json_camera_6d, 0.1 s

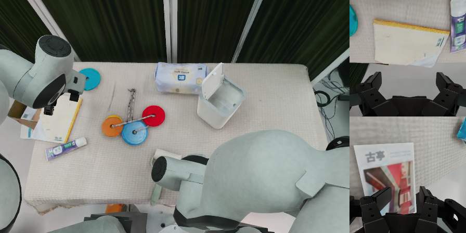R 163 272 802, 63 40 66, 75 -10 -65, 45. L -439 -58 786, -48 34 81, -1 92 -39, 85. Camera 871, 0 -39 -92
{"right": {"position": [0.163, 0.272, 0.802], "rotation": [0.194, -0.909, 0.368, 0.752, -0.103, -0.651], "gripper": 0.045}, "left": {"position": [-0.439, -0.058, 0.786], "rotation": [0.879, 0.191, 0.437, -0.008, 0.922, -0.387], "gripper": 0.085}}

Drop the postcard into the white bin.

{"right": {"position": [0.198, 0.282, 0.800], "rotation": [0.185, -0.906, 0.381, 0.774, -0.105, -0.625], "gripper": 0.045}, "left": {"position": [-0.439, -0.058, 0.786], "rotation": [0.879, 0.191, 0.438, -0.007, 0.922, -0.387], "gripper": 0.085}}
